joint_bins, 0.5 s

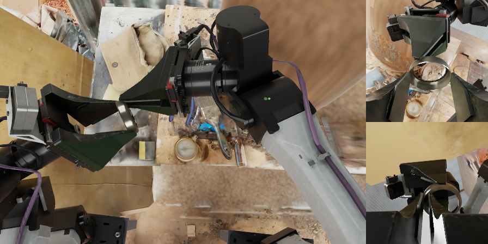R joints 31 84 77 -19 -58 87, 226 97 359, -4 97 -24, -33 -24 -91, 8. L joints 15 32 25 40 68 -48, 193 110 343, 55 -81 20, -83 -48 29, 59. Camera 55 1 778, 32 2 -95, 11 -99 1

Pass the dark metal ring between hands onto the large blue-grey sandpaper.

129 128 129 128 127 127 0 128 130 128 132 129 127 229
